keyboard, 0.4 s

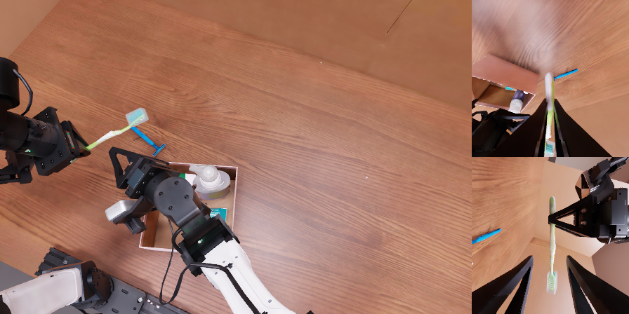R -205 554 196, -75 12 65, -30 -94 -17, 47. L -290 567 215, 28 94 17, -45 -3 89, 9. Camera 760, 0 94 33, 100 0 0

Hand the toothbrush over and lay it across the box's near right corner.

R> x1 L> x8
